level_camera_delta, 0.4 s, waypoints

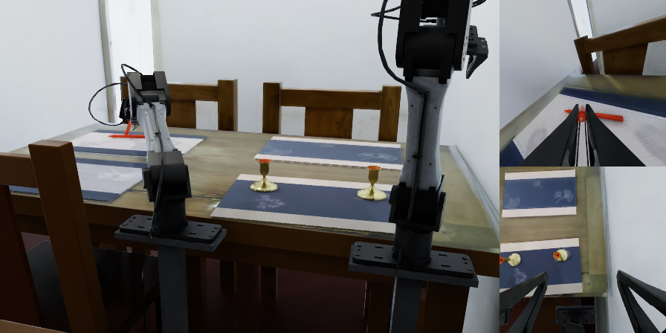R 405 99 998, 13 87 48, 96 1 -27, 98. L -391 296 1573, -33 14 93, 92 28 28, 11. Camera 409, 0 30 95, 100 -1 0

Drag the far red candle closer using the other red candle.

L490492444485496496489
